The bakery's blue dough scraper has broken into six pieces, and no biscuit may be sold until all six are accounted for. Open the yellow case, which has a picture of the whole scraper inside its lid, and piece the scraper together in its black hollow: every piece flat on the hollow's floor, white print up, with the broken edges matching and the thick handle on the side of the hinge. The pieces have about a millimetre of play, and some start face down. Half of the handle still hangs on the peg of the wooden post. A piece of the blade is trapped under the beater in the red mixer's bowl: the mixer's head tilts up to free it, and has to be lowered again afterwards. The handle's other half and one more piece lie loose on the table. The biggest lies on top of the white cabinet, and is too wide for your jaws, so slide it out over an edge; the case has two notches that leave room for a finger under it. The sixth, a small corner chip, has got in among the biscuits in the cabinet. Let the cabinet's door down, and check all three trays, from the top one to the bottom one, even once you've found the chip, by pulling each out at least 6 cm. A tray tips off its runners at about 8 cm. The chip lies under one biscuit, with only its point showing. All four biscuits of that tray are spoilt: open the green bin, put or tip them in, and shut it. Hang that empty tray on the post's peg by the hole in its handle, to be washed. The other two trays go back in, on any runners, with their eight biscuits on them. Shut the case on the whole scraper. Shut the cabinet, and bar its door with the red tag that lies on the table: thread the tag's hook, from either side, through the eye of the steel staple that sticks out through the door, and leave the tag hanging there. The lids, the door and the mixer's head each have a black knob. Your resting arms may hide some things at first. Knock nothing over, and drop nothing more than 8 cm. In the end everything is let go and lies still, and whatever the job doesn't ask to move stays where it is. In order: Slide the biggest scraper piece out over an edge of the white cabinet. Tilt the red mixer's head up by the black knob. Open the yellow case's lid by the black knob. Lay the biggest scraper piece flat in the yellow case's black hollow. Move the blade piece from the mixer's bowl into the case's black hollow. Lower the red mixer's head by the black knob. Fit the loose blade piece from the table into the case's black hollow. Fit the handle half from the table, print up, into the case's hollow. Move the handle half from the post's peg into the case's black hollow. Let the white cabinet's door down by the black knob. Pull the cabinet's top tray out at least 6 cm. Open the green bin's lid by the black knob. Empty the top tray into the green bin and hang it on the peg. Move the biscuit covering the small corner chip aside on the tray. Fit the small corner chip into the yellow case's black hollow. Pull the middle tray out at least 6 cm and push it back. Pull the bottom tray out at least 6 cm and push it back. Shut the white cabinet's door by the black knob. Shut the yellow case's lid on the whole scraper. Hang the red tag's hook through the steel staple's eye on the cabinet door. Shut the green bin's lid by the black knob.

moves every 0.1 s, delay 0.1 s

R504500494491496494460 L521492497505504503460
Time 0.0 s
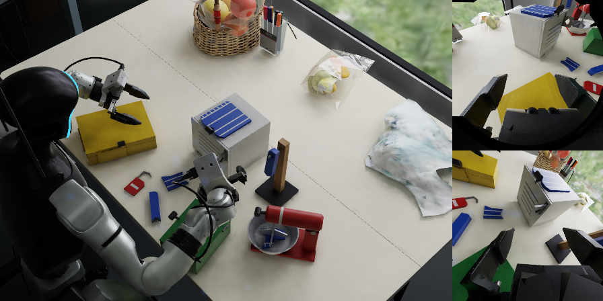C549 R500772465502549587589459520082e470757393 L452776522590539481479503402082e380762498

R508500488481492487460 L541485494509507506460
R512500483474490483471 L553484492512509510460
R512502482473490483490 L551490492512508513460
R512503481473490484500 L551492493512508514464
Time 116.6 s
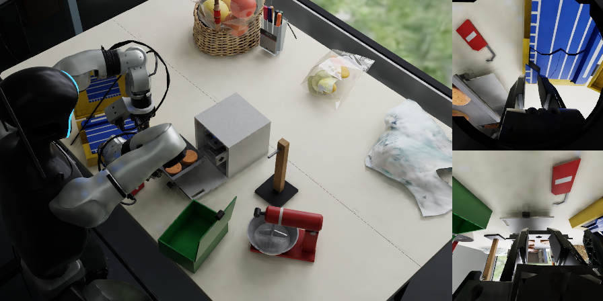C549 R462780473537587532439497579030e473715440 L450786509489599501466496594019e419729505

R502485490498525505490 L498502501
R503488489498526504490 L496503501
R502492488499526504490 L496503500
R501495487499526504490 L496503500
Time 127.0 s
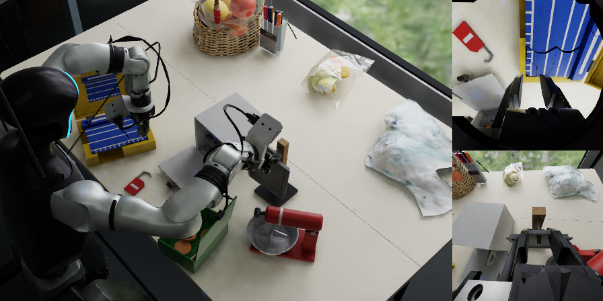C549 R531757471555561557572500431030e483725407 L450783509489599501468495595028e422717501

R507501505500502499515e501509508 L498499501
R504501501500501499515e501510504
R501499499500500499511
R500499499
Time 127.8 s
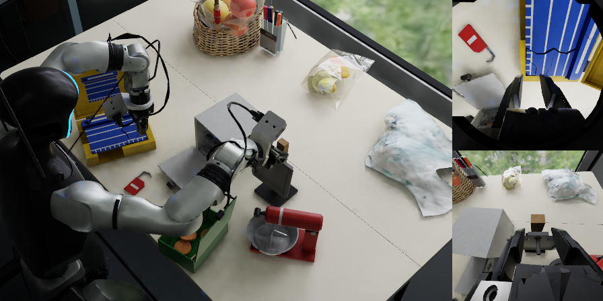C549 R533756472556560557571500430044e484728409 L449782509488599501468495595028e422716501

R499502499
hold
hold
hold
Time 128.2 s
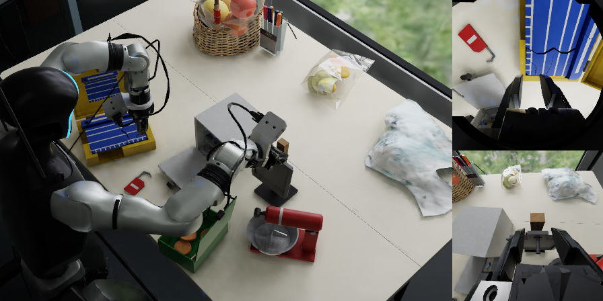C549 R533757472556560557571500430044e484728409 L449782509488599501468495595028e422716501

hold
hold
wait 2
R493493493
R485485485
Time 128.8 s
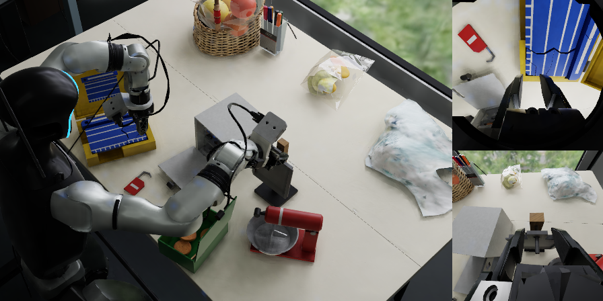C549 R533757471557560556570499429044e483728406 L449782509488599501468495595028e422716501

R466490484502500489500
R450499487504500479500
R436505504510499475500e488530468
R431499522518497476500e492540490
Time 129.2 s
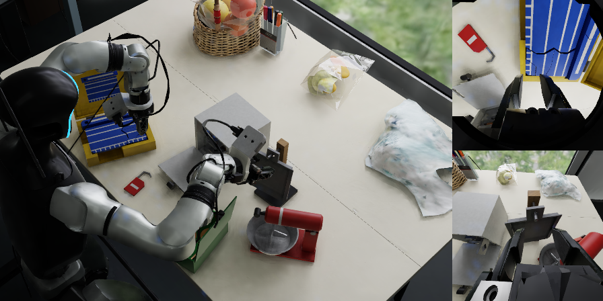C549 R519761463568551553568486428044e480733397 L449782509488599501468495595028e422716501

R436498531522498479500
R442498532523499481500
R448512535520500488500
R454520536517502491500
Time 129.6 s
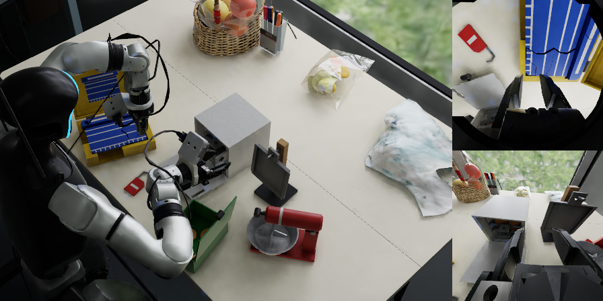C549 R496764476573523564567491427044e476750402 L449782509488599501468495595028e422716501

R470532539511504497500
R480541540506504501500
R501535534501503502500
R513525530500502501500
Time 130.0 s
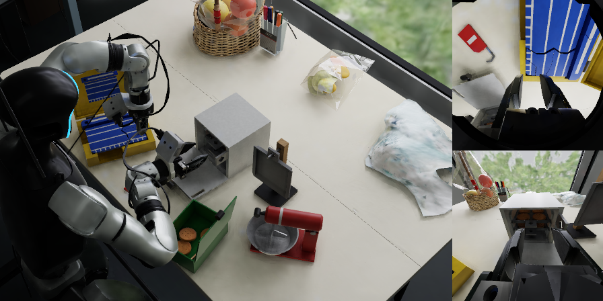C549 R488776490576517563564499423044e468764415 L449782509488599501468495595028e422716501

R514512516e492504513
R505505508
R499499503
R495498504
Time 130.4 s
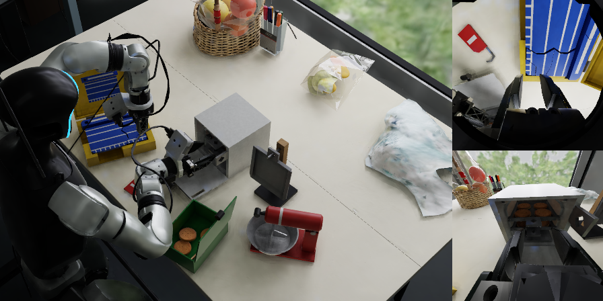C549 R493780493578518560562498421044e466766419 L449782509488599501468495595028e422716501

R494499503
R494498503
R495499502
R496499502
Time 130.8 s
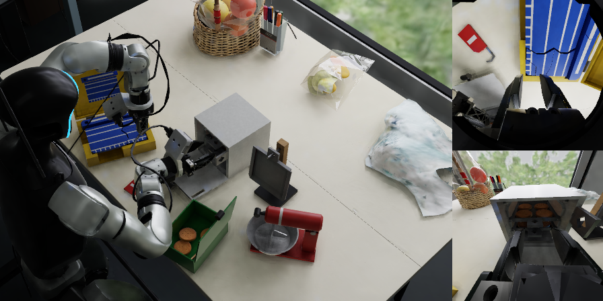C549 R492779494577517561562498422044e465766420 L449782509488599501468495595028e422716501

R497500501
R498500501
hold
hold
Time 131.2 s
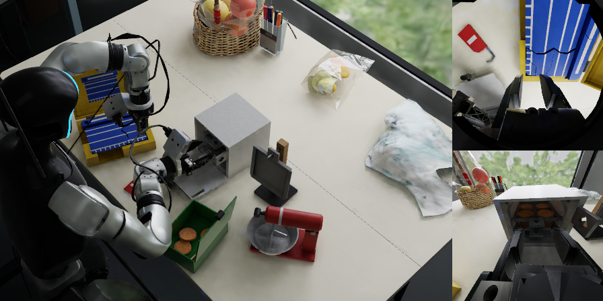C549 R492779494577517562563499422044e465766420 L449782509488599501468495595028e422716501

hold
hold
hold
hold
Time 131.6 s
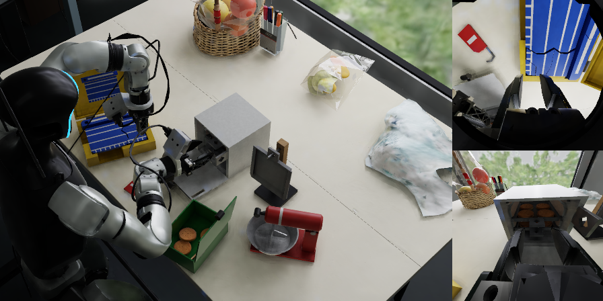C549 R492779494577517562563499422044e465766420 L449782509488599501468495595028e422716501

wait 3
R506501505
R513503510
R519504513
R521504513500501501500
R515503508
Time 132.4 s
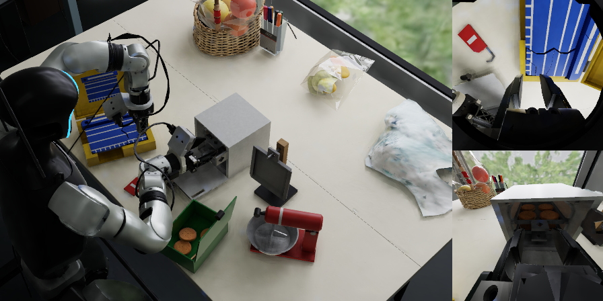C549 R495781498576517563564498423044e465765423 L449782509488599501468495595028e422716501

R510501503
R505499500
R504498501
R503498501
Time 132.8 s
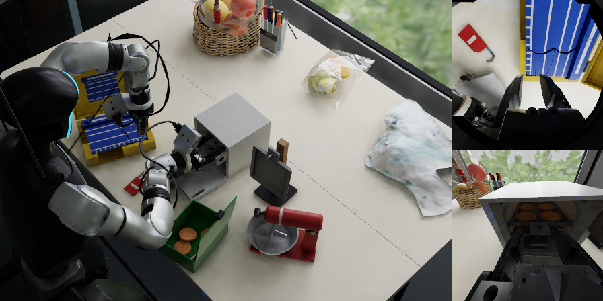C549 R497782499576518562564498423044e465765424 L449782509488599501468495595028e422716501

R504498500
R502498500501500500474
R501498500500500500474
R501499500500500500486
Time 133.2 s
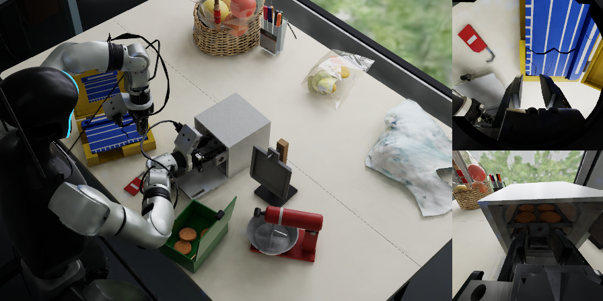C549 R498781499576518562563499423030e465765425 L449782509488599501468495595028e422716501

R500499500500500500489
R500499500500500500489
R500499500500500500489
R492499493
R483500486
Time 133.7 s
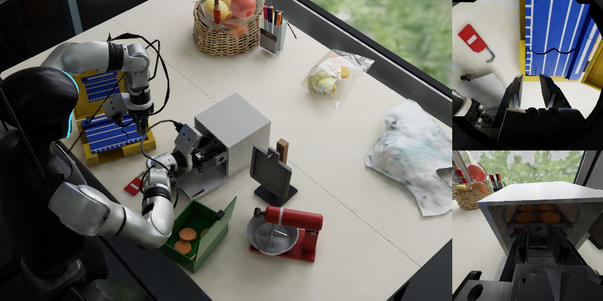C549 R497781499576518562563499423030e465765423 L449782509488599501468495595028e422716501

R475500481
R473500480
R473500480
R473500480
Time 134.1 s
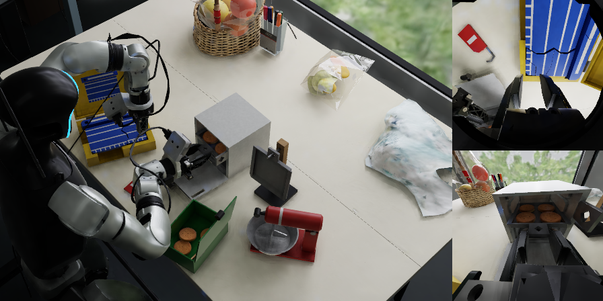C549 R489781492576519562563499423030e465767418 L449782509488599501468495595028e422716501

R482499487
R490499494
R497500498
R498501499
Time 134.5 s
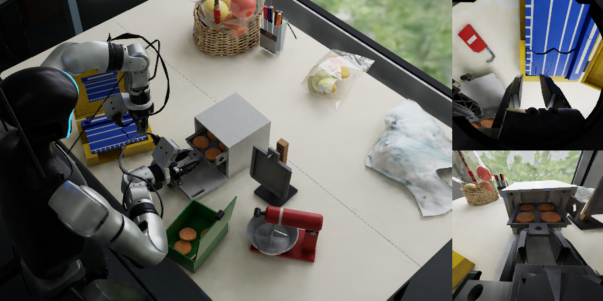C549 R485781489576518562563499423030e464768415 L449782509488599501468495595028e422716501

R498501499
R498501499
hold
hold
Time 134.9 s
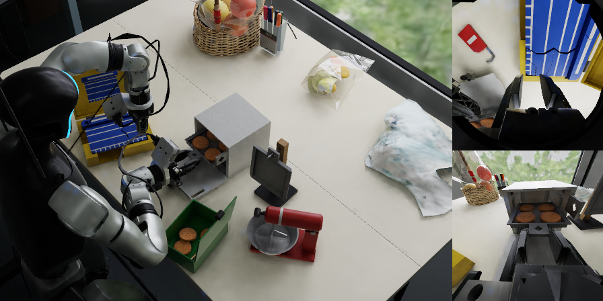C549 R485781489576518562563499423030e464768415 L449782509488599501468495595028e422716501

hold
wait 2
R508500506
R516500513
R523500517
